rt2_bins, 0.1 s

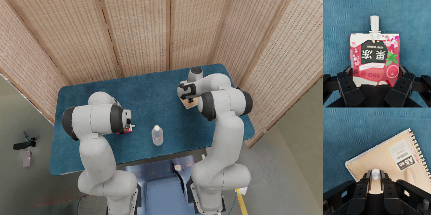R 602 -235 39, 0 0 -100, 100 -8 0, 16. L 418 267 15, 0 0 -100, -99 -10 0, 72. Camera -147 10 1235, 50 -2 -86, -6 -100 -1

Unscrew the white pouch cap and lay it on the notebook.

0 129 128 127 128 127 128 135 128 127 129 128 128 128 0
